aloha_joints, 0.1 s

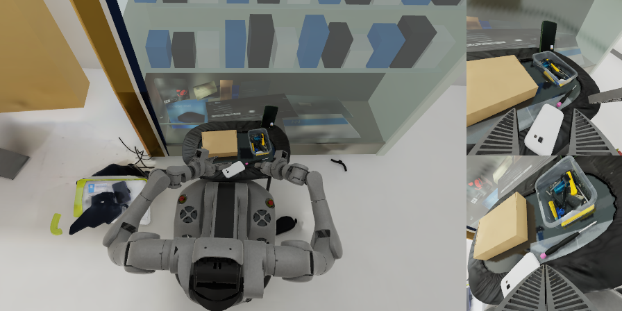R joints -75 -39 -4 -105 116 -59 -49, 563 -149 79, 51 47 -73, -3 -83 -55, 0. L joints 76 40 16 -123 -73 56 16, 555 29 121, 59 -57 -57, -50 -81 30, 81. Camera -157 -29 1326, 53 0 -85, 5 -100 2
[1.322, 0.700, 0.286, -2.145, -1.277, 0.974, 0.281, 0.67, -1.310, -0.683, -0.070, -1.834, 2.020, -1.026, -0.850, 0.00]

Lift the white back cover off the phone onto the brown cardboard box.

[1.123, 0.709, 0.430, -2.058, -1.208, 1.079, 0.197, 0.68, -1.168, -0.683, -0.149, -1.652, 2.134, -1.046, -0.889, 0.00]
